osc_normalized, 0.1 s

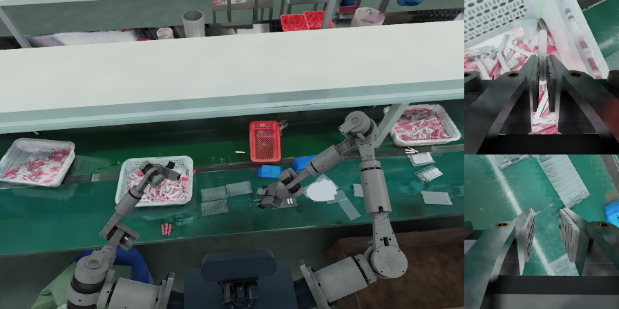R 403 -132 128, 37 31 -87, 87 -45 21, 24. L 559 244 112, 38 -18 -91, -44 -90 0, 7. Camera -144 17 1295, 56 -4 -83, -8 -100 -1

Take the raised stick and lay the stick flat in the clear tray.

[0.008, 0.022, 0.025, 0.011, -0.018, 0.048, 0.35, -0.008, -0.009, 0.032, -0.001, -0.010, -0.045, 0.94]
